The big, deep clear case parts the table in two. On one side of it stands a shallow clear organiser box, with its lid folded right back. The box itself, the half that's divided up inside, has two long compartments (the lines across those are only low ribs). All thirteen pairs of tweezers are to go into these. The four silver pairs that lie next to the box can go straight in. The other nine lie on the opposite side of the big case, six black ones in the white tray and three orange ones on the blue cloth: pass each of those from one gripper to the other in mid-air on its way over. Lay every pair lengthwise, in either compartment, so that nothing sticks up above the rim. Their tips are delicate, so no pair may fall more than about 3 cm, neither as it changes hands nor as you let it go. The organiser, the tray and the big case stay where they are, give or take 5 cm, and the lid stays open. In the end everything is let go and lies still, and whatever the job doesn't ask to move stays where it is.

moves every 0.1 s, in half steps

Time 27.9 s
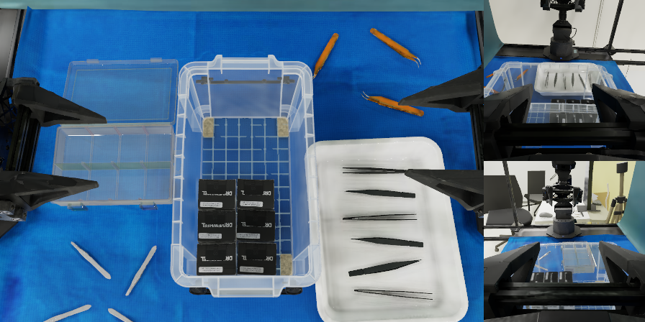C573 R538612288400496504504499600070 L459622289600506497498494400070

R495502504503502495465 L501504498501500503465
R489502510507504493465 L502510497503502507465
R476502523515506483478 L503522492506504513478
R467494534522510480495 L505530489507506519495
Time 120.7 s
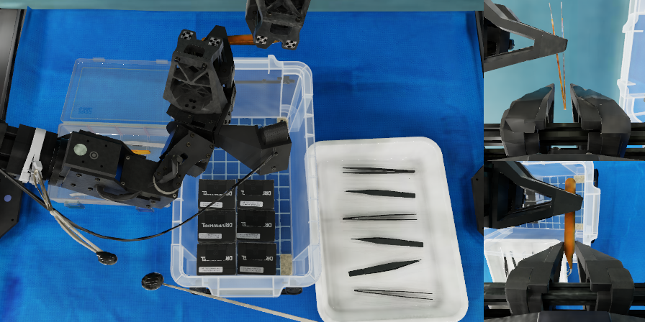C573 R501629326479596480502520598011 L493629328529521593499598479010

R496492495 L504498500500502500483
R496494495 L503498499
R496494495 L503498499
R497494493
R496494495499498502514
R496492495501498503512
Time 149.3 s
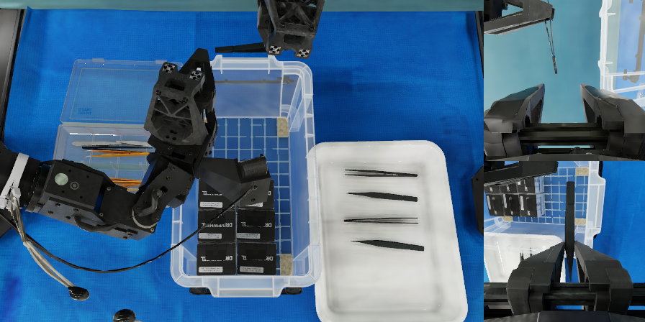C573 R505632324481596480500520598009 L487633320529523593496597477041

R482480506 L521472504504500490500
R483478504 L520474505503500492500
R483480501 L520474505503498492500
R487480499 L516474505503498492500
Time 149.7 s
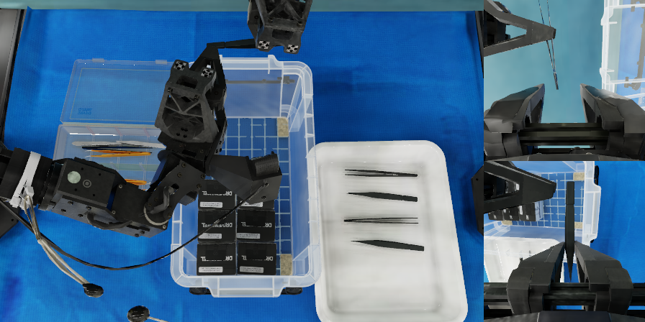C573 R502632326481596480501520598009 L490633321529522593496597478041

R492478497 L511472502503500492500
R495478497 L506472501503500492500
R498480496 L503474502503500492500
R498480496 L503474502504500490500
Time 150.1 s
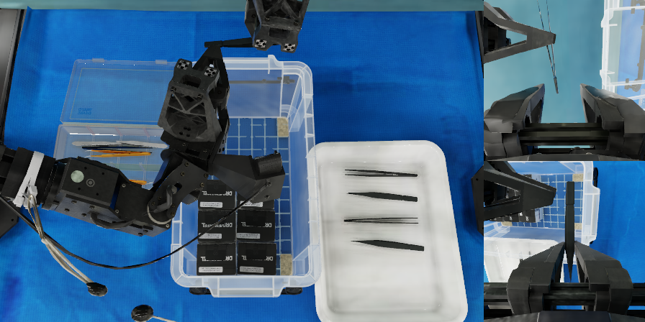C573 R501632326481596480501520598009 L491633321529522593495597478041

R498480496 L503474502502498489500
R499478494 L502474501501498491500
R498480496 L502474501501498491500
R500482496 L502474501501498491500
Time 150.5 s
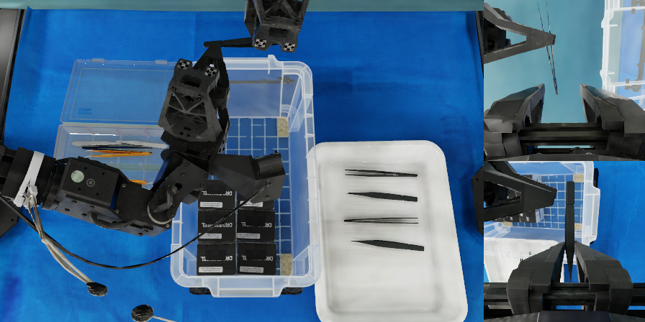C573 R501631326480596480501520598009 L491632321529522593495597478041

R499484497 L502474501503498492500
R499484497 L504472500504500490500
R499484497 L503474502503500492500
R499484497 L503476499501500491500
R499484497 L502476501503498492500
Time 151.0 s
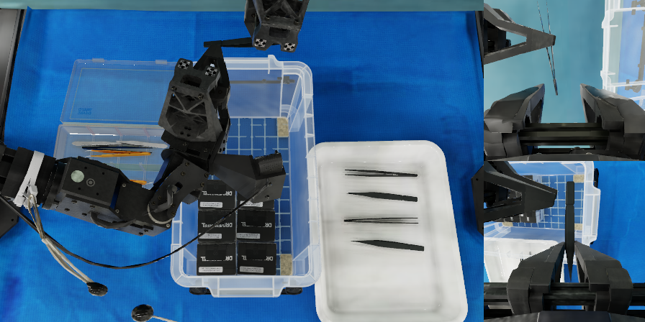C573 R501631326480596480500520598009 L491632321530522593496597478041

R499484497 L502474501503498492500
R499486497 L502476501503498492500
R501488498 L502474501501500491500
R502490497 L502474501501500491500
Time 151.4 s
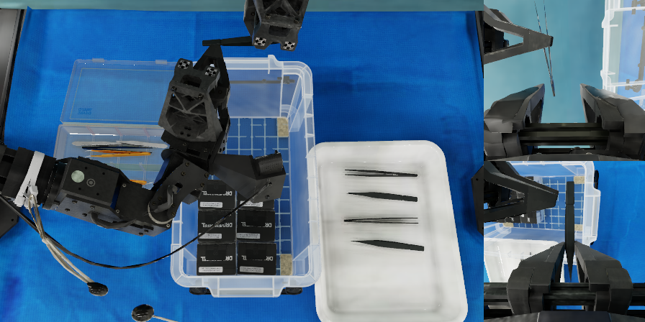C573 R501630326480596480500520598009 L491632321529522593495597478041

R501492498 L502474501501498491500
R501492498 L501474503503498492500
R501492498 L502474501503498492500
R501492498 L502472501504498490500
R501492498 L502472501504498490500
R501492498 L502474501501500491500
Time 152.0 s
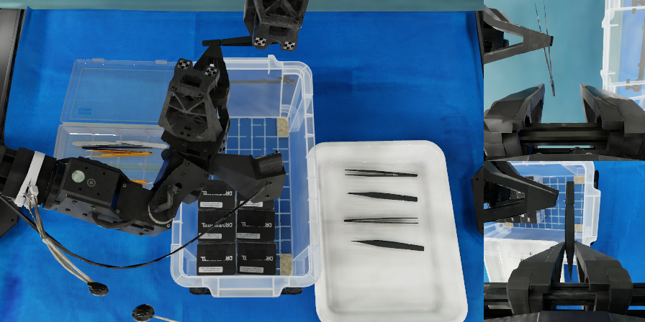C573 R501630326480596480500520598009 L491632321529522593495597478041

R503492499 L502474501501500491500
R503494499 L502474501501500491500
R501496498 L502474501501498491500
L501472503503498492500
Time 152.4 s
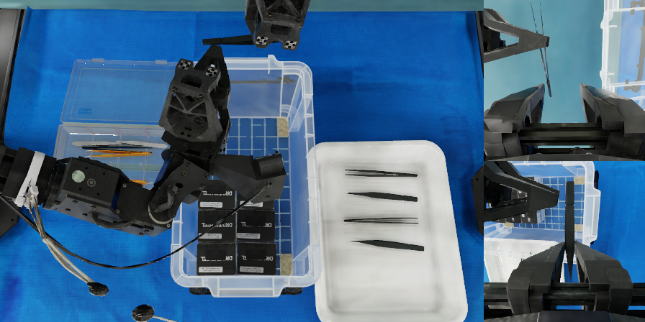C573 R501629325479596480500520598009 L491633321530522593495597478041

L501472503504498490500
L502472501502498489500
L501466503502498489500
L501460503501500491500
L504456509503500492500
L506452518502498489500
L506454528501498487500
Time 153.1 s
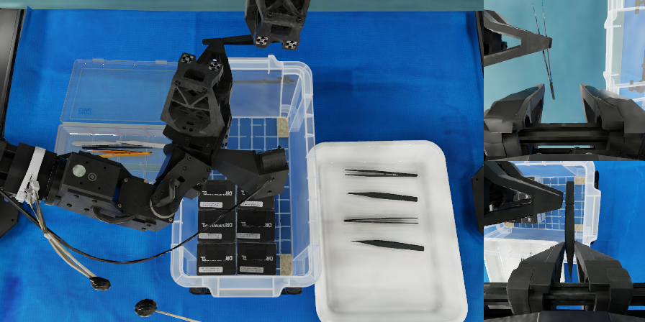C573 R501629325479596480500520598009 L492632323529523593494597478041

L508456536501498487500
L507460530502500489488
L506460525502500489488
L505462515502500489463
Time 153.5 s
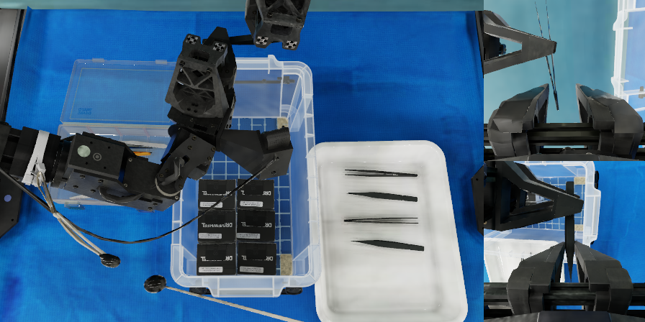C573 R501629325479596481500520598009 L493631328529523593494597478023

L503460507503500488469
L501464503502498489484
L501476498501500491500
L500474500501498491500
L500476500501498491500
R500500500500502500514 L500476500501498491496
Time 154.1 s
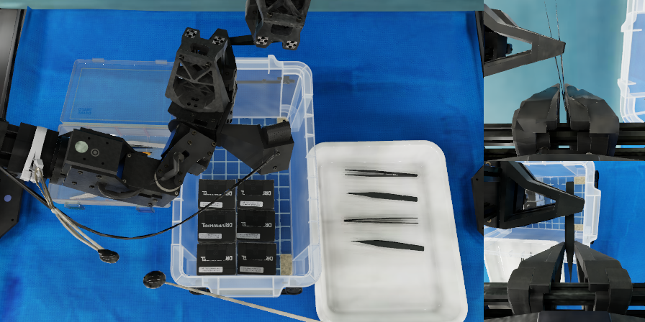C573 R501629325479596481500520598010 L493629328529522593496598479004

R500502500498502499512 L500476500501500491496
R500500500500502500509 L501476498501500491497
L500476500501498491497
L500472500501498491497
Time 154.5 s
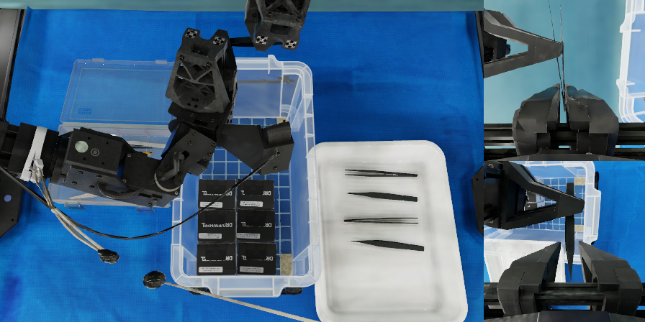C573 R501629325478596480500520598020 L493630328529522593496597478003

L500474500501498491497
R512496500501500498507 L486472500503500492497
R523488500499500497507 L469472500503500492497
R544488490 L445470494498500492497
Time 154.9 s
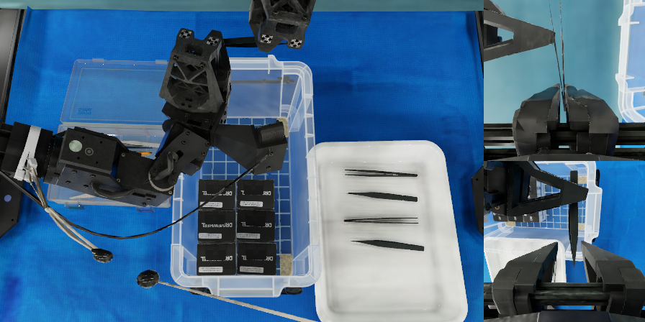C573 R503627324478596481500520598026 L490630329529523593495597478003

R558492482 L428472483493500489497
R556498483 L431474478490500489497
R555512473503502499500 L437480468483500489497
R555530464506502499500 L440488465476500492497
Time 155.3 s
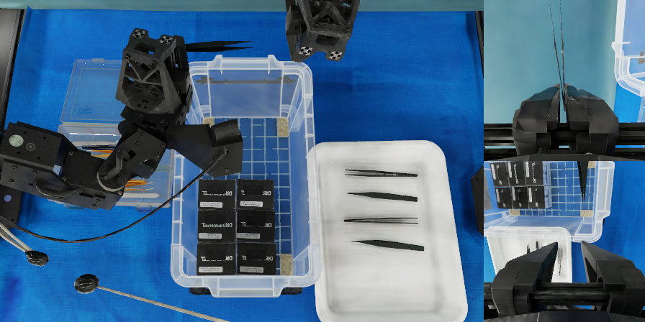C573 R513626320478596482501519598026 L478630326528531591497595469003

R550534461 L445488463475502494497
R547540451505500496500 L448492463473502495497
R549546448505502496500 L446498462471500494497
R546546453505502496500 L451500462473500495497
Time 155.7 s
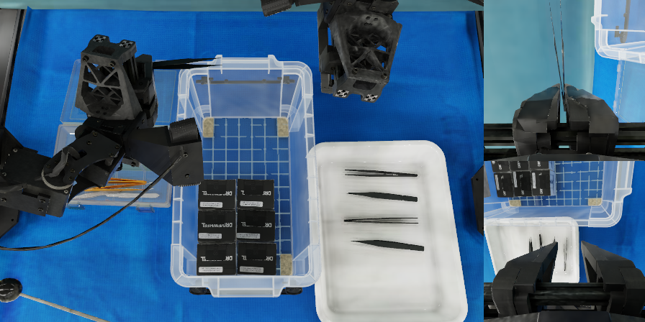C573 R520630312477596485502516599026 L470631321528544585497589455003

R544548452505502496500 L452504460473502495497
R546552453505502496500 L452508460472502496497
R542550455503502495500 L454508464474502496497
R542552455503502495500 L454514464474502496497
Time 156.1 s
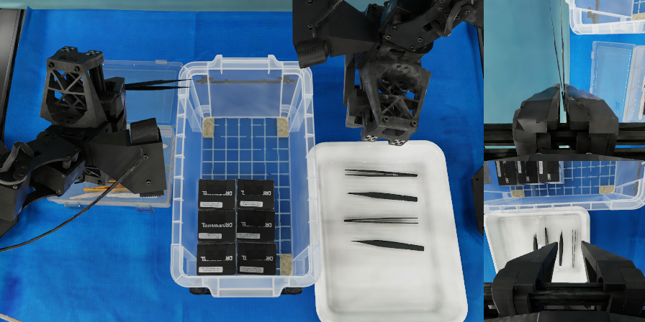C573 R529636303476596489504513599026 L460635314528560575497579438003

R546556453506502494500 L453520462472502496497
R542554455506500494500 L458518465473502498497
R540556454506500494500 L460524466472502496497
R543560454506502494500 L460530466471502498497
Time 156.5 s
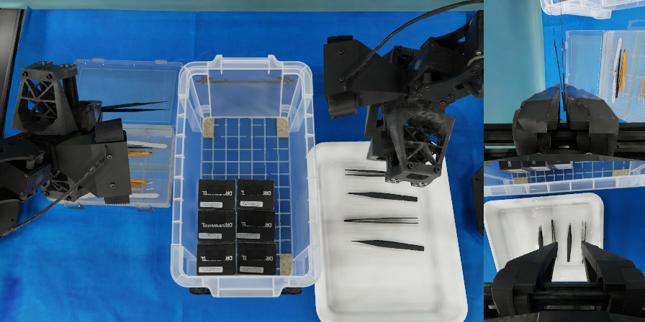C573 R536643294476597492505509599026 L452640308528572563498566425003

R541558457504502493500 L463528468473502498497
R541560457505500492500 L463532468473502498497
R542564455507502493500 L465538466471502498497
R540560459507500493500 L469536471472502499497
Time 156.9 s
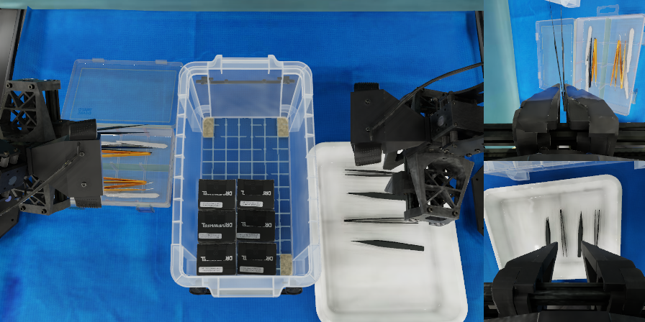C573 R543651285476597495507507600026 L445647303529582549497552414003

R540562459506498494500 L472540473472502499497
R541568460507500493500 L472546478472500499497
R538566462507500493500 L474544481473500498497
R537570464508500491500 L477550484472500499497
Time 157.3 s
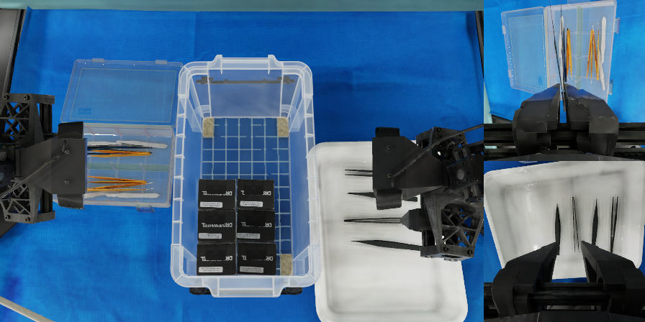C573 R550659277476597498508505600026 L440656299529590533496536407003

R536572466509500494500 L479554485471500501497
R533572469509500494500 L482550487474498500497
R522552483507498493500 L491530492484498499497
R515548495507498493500 L496528495491498499497
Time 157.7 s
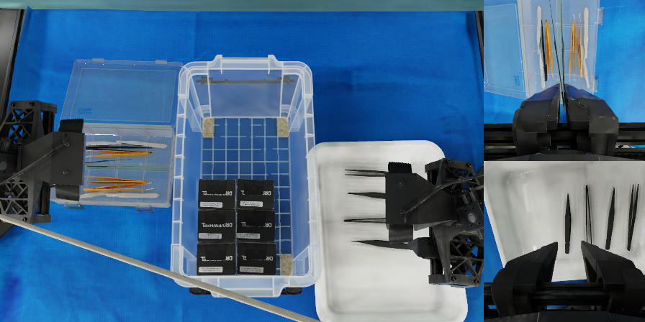C573 R554666272475597499509503600026 L437663297528593522497523403003

R513552501505500492500 L499530494494500499497
R512552500505500492500 L499534497
R512548500505498492500 L498532499497500501497
R511544502505498492500 L500526500
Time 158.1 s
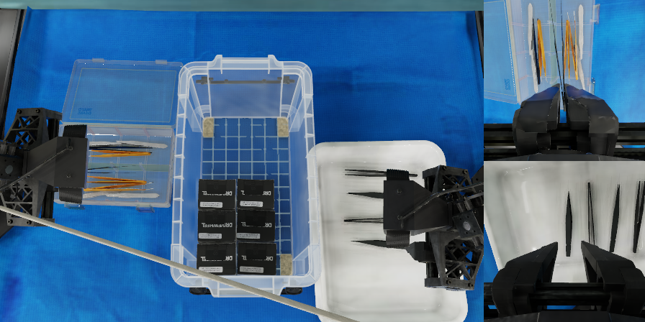C573 R554672271475597500509503600026 L437669296529594518496520402003

R512540503505498492500 L500520500497500501497
R512538503505500492500 L500518500
R511536502505498492500 L500518500
R511536502506498490500 L500518500497500501497
